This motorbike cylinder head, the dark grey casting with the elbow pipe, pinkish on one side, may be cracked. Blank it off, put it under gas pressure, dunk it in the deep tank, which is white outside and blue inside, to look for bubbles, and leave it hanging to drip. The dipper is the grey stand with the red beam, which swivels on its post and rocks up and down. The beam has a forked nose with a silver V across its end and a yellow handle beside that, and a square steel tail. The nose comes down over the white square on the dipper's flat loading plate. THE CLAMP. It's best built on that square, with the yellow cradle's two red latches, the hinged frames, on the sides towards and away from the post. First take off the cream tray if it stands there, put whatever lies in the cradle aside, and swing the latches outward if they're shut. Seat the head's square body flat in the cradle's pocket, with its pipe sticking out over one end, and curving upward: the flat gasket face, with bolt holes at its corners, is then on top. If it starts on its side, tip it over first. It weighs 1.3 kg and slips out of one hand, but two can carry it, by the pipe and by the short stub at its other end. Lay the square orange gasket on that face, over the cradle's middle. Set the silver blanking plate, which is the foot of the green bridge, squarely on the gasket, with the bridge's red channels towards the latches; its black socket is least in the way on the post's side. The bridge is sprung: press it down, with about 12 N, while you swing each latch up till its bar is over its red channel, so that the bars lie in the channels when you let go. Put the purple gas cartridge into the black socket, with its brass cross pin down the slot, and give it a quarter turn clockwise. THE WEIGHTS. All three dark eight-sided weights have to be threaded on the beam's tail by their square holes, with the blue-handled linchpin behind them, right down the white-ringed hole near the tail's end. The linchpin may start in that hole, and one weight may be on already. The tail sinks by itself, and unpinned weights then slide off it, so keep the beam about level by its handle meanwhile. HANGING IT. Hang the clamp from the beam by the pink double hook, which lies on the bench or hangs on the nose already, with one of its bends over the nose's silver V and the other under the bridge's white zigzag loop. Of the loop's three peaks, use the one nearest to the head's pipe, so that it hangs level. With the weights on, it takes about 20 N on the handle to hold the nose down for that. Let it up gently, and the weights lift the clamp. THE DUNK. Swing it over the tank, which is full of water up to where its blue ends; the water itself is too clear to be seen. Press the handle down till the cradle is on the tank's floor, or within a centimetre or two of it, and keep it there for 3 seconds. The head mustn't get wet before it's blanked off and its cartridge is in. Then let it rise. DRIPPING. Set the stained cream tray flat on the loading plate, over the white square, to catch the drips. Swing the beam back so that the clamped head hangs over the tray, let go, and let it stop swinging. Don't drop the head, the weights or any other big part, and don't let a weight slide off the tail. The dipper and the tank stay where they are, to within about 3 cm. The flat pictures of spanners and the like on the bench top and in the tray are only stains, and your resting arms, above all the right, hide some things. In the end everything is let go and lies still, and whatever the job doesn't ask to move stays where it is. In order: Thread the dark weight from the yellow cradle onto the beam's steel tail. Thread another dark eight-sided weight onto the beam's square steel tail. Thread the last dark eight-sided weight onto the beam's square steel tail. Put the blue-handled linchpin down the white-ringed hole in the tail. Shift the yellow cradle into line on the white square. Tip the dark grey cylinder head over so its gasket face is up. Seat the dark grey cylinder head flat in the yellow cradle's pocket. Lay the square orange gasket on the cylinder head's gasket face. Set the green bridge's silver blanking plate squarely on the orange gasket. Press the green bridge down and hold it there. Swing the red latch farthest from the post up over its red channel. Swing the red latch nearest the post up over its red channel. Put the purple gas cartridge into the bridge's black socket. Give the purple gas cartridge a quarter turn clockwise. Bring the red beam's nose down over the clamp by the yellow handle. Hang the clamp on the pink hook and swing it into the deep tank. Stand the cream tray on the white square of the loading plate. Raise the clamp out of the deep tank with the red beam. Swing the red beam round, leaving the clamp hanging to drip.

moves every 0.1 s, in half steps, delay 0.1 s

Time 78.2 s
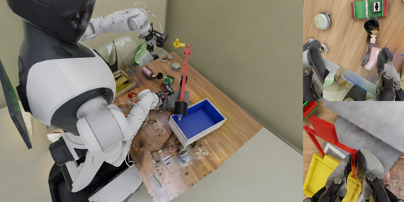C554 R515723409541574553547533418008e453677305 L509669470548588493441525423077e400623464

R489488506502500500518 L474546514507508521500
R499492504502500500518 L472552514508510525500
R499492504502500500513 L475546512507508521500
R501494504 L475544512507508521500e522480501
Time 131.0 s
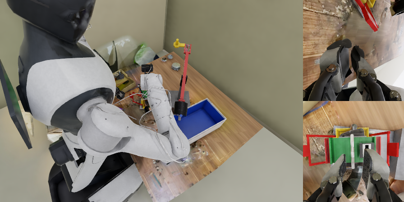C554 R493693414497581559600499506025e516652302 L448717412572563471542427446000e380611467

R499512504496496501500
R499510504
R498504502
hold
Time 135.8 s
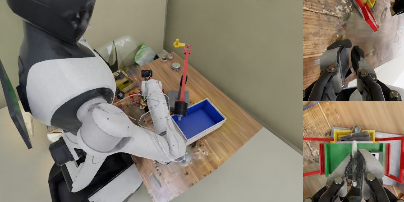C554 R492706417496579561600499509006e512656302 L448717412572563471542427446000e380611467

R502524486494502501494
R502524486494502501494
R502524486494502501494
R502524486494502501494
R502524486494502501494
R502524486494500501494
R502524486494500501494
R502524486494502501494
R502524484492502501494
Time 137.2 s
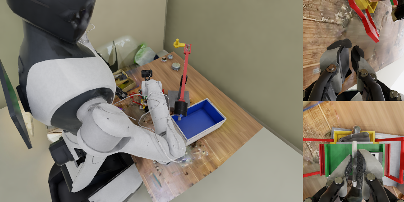C554 R492706418496579561600499508006e512656302 L454719412571564471543428446000e385612467

R502524484492500501494 L543474502
R502524484494502499494 L543464504
R502524484494502499494 L541460502
R502524484492502501494 L541460502e490486501
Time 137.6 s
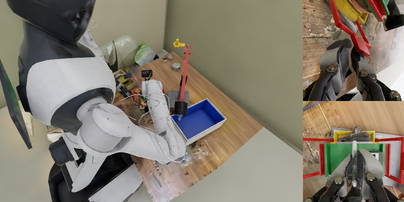C554 R492706418495579561600499508006e512656302 L462715412571564471543428445000e388610468

R502524484492500501494 L539468503e494492501
R502524484492500501494 L537476503
R502524484494500499494 L533484501
R502524484494502499494 L528486500
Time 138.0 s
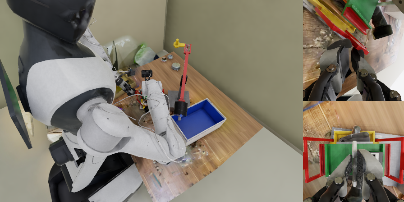C554 R492706418495579561600499509006e512656302 L468710413571564471543428446000e388609468

R502524484494502501494 L524488501
R502524484492502501494 L514492500
R502524484492500501494 L512494500
R502524484492500501494 L512496500
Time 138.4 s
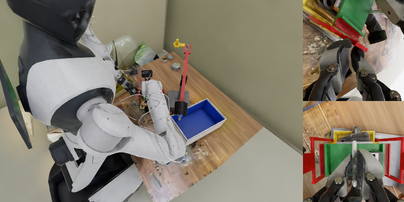C554 R493706418495579561600499508006e512656302 L472708413571564471543428446000e390608468

R502524484492502499494 L516494502
R502524484494502499494 L516492502
R502524484494500501494 L516492502
R502524484494500501494 L510494501
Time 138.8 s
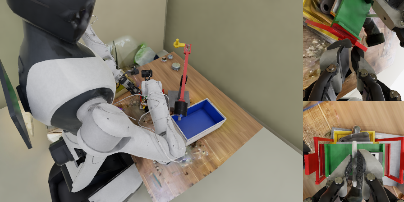C554 R493706418495579561600499509006e512656302 L475707413571564471543428446000e391608468

R502524484492502501494 L506498499
R502524486492502499494
R502524486492502499494
R502524484492500501494
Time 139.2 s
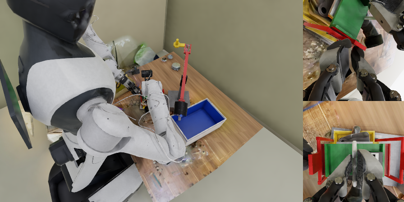C554 R493706418496579561600499508006e512656302 L475707413571564471542428445000e392608468

R502524484494500501494
R502524484494500501494
R502524484494502499494
R502524484492502499494
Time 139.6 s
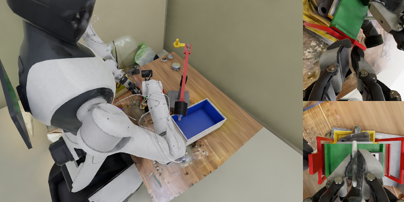C554 R493706418495579561600499509006e512656302 L475707413571564471542428445000e392608468

R502524484492502501494
R502524484492500501494
R502524484494500501494
R502524484494502499494
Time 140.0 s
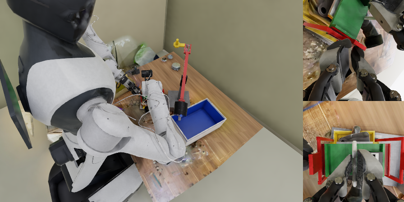C554 R493706418495579561600499509006e512656302 L475707413571564471542428445000e392608468

R502524484492502499494
R502524484492500501494
R502524484492500501494
R502524484494502501494
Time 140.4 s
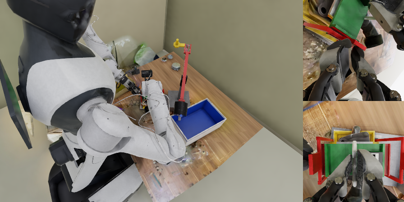C554 R493706418495579561600499509006e512656302 L475707413571564471542428445000e392608468

R502524484494502499494
R502524484494502499494
R500524484492500501494
R500524484492500501494
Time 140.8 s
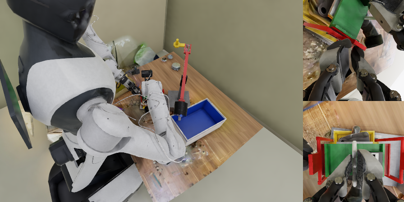C554 R493706418496579561600499508006e512656302 L475707413571564471542428445000e392608468

R502524484492500501494
R502524484492502501494
R502524484494502499494
R502524484494502499494 L490492516500506502500
R500524484492500501494 L480486531500514500500
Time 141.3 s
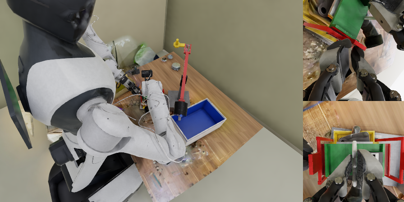C554 R493706418496579561600499508006e512656302 L475706413570564469542428445000e391607468

R500524484492500501494 L507480548500518498500
R502524484492500501494 L536480553498520500500
R502524484494500499494 L554474555500520498500
R502524486494502499494 L558476552502520498500e522494499
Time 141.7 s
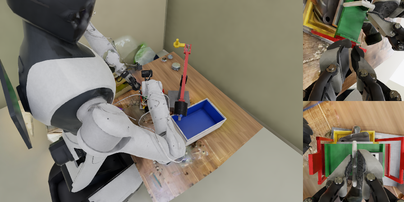C554 R493706418495579561600499509006e512656302 L479702422565564458533427441000e391603468

R502524484492502501494 L558478550500522500500e528500498
R500524484492502501494 L557478548500522498500
R500524484492500501494 L562486540500520498500
R500524484494500501494 L569492531500520500500
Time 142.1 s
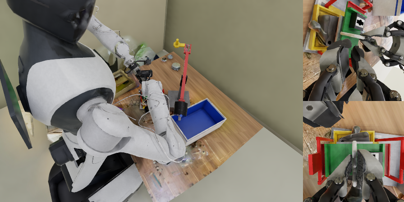C554 R493706418496579561600499508006e512656302 L490698430557563448523426437000e399602467

R502524484494500501494 L570494522500522500500
R502524484492502499494 L568504508502518500500
R500524484492502499494 L570514496502516500500e567538476
R500524484492500501494 L566518484500516500500e567544472
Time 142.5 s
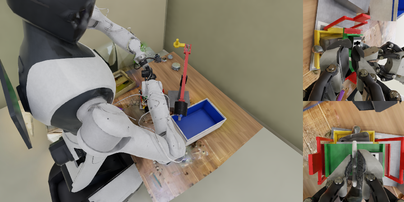C554 R493706418496579561600499508006e512656302 L503698432551563441515426434000e412605465

R500524484494500501494 L566522478500512498500
R502524484494500501494 L561526471502510500500
R502524484494500499494 L558526465502508500500
R500524484492502499494 L558526465502508500500
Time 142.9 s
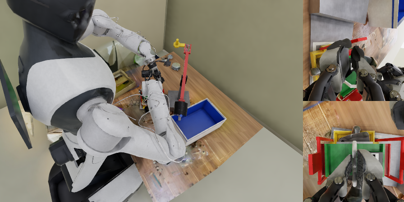C554 R493706418495579561600499509006e512656302 L518702427545563437508427432000e427614456

R500524484492502501494 L558528465502508500500
R500524484494500501494 L558528465502508500500
R500524484494500501494 L542536466500508500500
R502524484492500501494 L529546465500508500500
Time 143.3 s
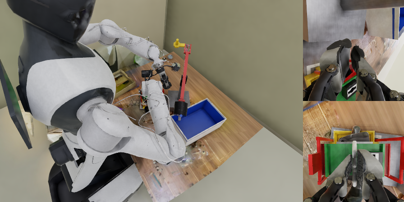C554 R493706418495579561600499508006e512656302 L528706420542564435504428431000e436620447

R500524484492502501494 L489538477
R500524484492502499494 L462520489
R500524484494500499494 L460508504
R500524484494500501494 L467488499e467484539
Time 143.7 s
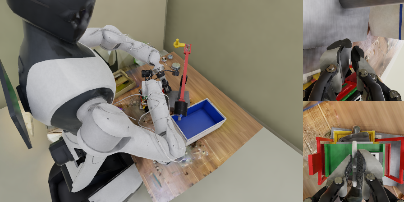C554 R493706418496579561600499508006e512656302 L526712417541564435503427431000e437624445

R500524484494500501494 L463478495e460476546
R500524484492500501494 L471476496
R500524484492502501494 L481484495
R500524484494502501494 L485492496
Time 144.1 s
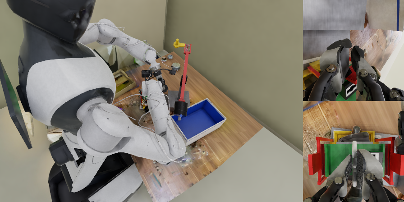C554 R493706418495579561600499508006e512656302 L520708416541564435503427431000e431620452

R500524484494500499494 L486494498
R500524484492500499494 L484496500
R500524484492500501494 L488498500
R500524484492500501494 L492500501
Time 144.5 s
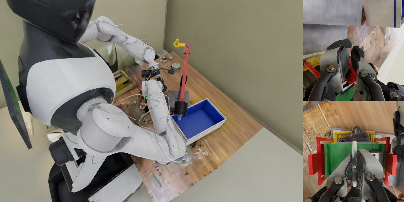C554 R493706418496579561600499508006e512656302 L518707416541564434503427431000e430619453

R502524484494500501494 L496502501
R502524484494502501494 L496502501
R500524484492502501494 L496502501
R500524484492502499494 L496504501
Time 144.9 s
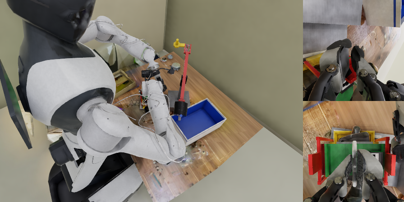C554 R493706418495579561600499508006e512656302 L518707416541563434503427431000e429618454

R500524484492500499494 L496504501
R500524484494500501494 L496502501
R500524484494500501494
R502524484494500501494
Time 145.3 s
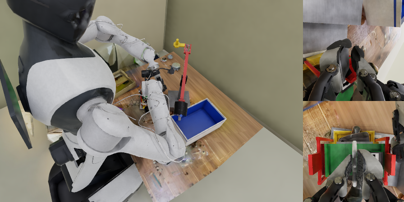C554 R493706418495579561600499508006e512656302 L518707416541564435503427431000e429618454

R500524484492500501494
R500524484492502499494
R502524484492502499494
R500524484494500501494
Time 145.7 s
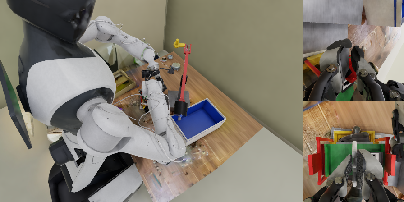C554 R493706418496579561600499508006e512656302 L518707416541564435503428431000e429618454

R500524484494500501494
R502524484494500501494
R502522484492500499494
R502524484492502499494
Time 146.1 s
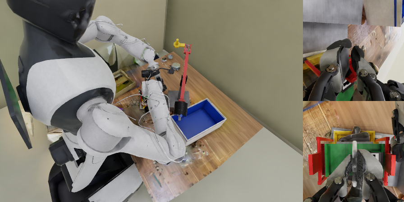C554 R493706418495579561600499509006e512656302 L518707416541564435503428431000e428618454

R502524484492502499494 L487492524504498499500
R502522484494500501494 L473484550506494499500
R502524484494500501494 L478488542504494499500
R502524484494502499494 L473484534504494499500
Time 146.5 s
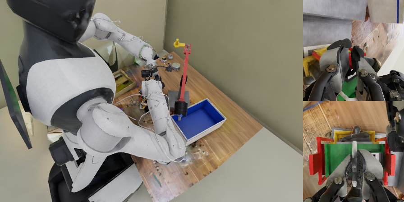C554 R492706418495579561600499509006e512656302 L514706421542565437504429429000e425615457

R502524484492502499494 L462474534504492497500
R502522484492502501494 L450470548505490495500
R502522484492500501494 L472478528503494495500e451488523
R502524484492500501494 L473476526504494497500e448490520
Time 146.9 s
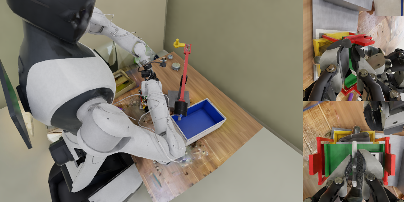C554 R492706418496579561600499508006e512656302 L505703428545567441506432427000e415610463

R502524484494500499494 L462472532503492495500
R502522484494502499494 L450470546505490495500
R502522484494502501494 L474478530504494497500
R502524484492502501494 L474478528502492498500
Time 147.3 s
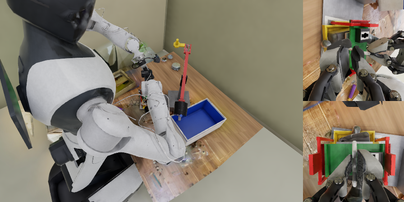C554 R492706418496579561600499508006e512656302 L496698435548568445509434425000e402606467

R502524484492500501494 L458474532504490497500
R502522484492500501494 L446472544506488497500
R502522484494500499494 L471480526503494495500
R502522484494502499494 L467488511501486496500e437500501
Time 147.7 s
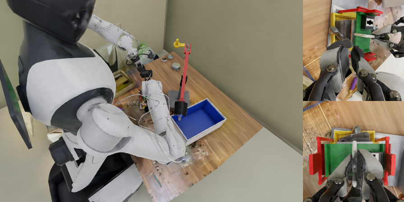C554 R492706418495579561600499509006e512656302 L487695440551569449512436424000e391603468

R502524484494502499494 L449490499501478496500e413502496
R502522484492500501494 L439492499500478498500
R502522484492500501494 L458504472496478499500
R502522486492502501494 L471516452493476497500
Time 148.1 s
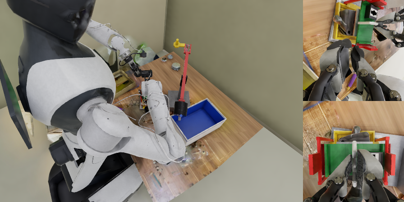C554 R492706418495579561600499508006e512656302 L478694440558569457521436426000e378603467

R502522486494502501494 L469524438492478499500
R502522484494500501494 L475528437492478501500
R502522484494500499494 L485528436492478501500
R502522486494502499494 L486530431490480499500
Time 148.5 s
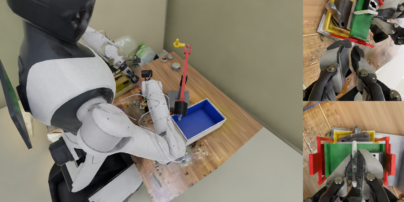C554 R492706418495579561600499509006e512656302 L472700428566567465533432434000e373606466

R502522486492502501494 L490518457494488499500e500524498
R502522484492502501494 L492520459494488501500e504526497
R502522484494500501494 L503520461494484501500
R502522486494500499494 L499522450492486501500
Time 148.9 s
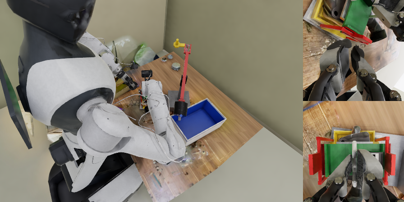C554 R492706418495579561600499508006e512656302 L470704419569565468539430440000e374610466

R502522486494502499494 L501518462496488501500
R502522486494502501494 L511510480498494500500
R502522484492500501494 L521502495
R502522484492500501494 L527500508
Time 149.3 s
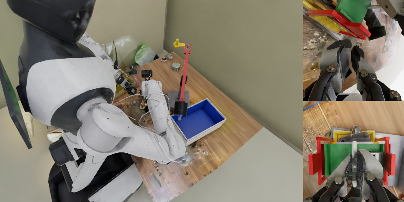C554 R492706418495579561600499508006e512656302 L471707412570565470543428445000e378614466

R502522486494502499494 L523500509
R502522486494502499494 L518498510
R502522484494500501494 L516498510
R502522484494500501494 L518498510
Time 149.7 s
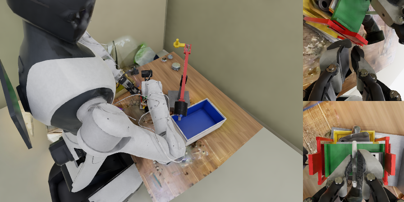C554 R493706418495579561600499509006e512656302 L474707412570565470543428445000e380615466

R502522486492502501494 L521498509
R502522486492502501494 L521496507
R502522486494502499494 L517498508
R502522486494500499494 L511498508
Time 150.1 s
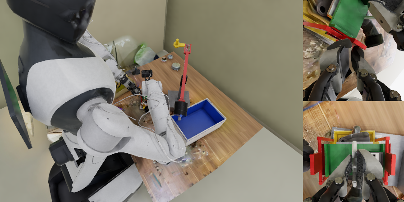C554 R492706418495579561600499508006e512656302 L476707412570565470543428445000e382615466

R502522486494500501494 L507498509
R502522486494502501494 L507496507
R502522486494502501494 L507496507
R502522486494502501494 L507496507
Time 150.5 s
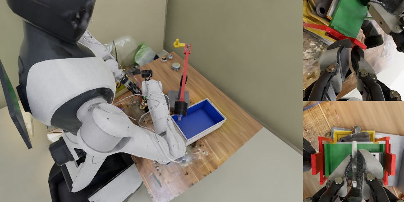C554 R492706418495579561600499509006e512656302 L476707413570565470543428445000e382616466

R502522486494502499494 L505498505
R502522486494502499494 L505500505
R502522484494500501494 L503500504
R502522484492500501494
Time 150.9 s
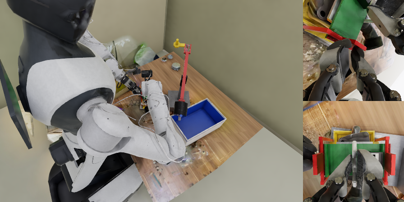C554 R493706418496579561600499508006e512656302 L477707414570565471543428445000e382616467

R502522486492502501494
R502522486492502501494
R502522486494500501494
R502522486494500499494
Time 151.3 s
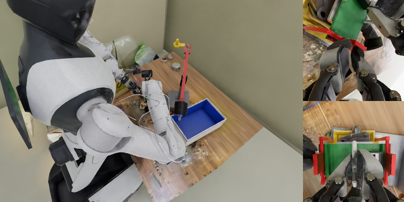C554 R492707418495579561600499509006e512656302 L477707414570565471543428445000e382616467

R501512490494502499494
R501500492494502501494
R499490496494500501494
R500484500
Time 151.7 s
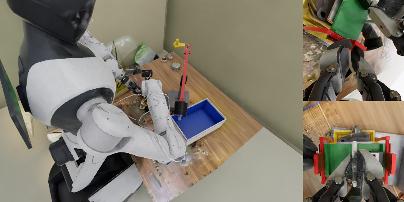C554 R493706418495580560600500508006e513656302 L477707414570565471543428445000e382616467

R500492500496500499516
R500498498498500500516
R500498500500500500513
hold
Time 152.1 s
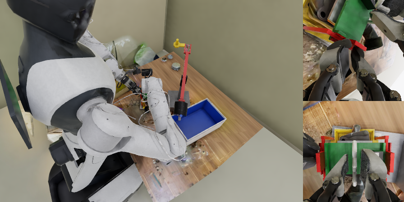C554 R492704417495581558600500508019e513655303 L477707414570565471543428445000e382615467

hold
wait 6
R501472490504500499500 L475496497504504501500
R501444480506500501500 L451492497507508505500
R504446483 L453494497505508505500
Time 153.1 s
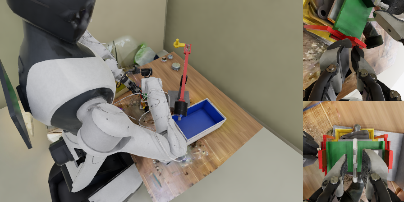C554 R492699415495580560600500508020e514654299 L473706413569566470542430442000e380614467

R508458471520502501500 L466500491509516509500
R510462454535502501500 L470508486516526514500
R511478438537502503521 L473506484520530513500
R510484440537500503521 L475506483520532513500
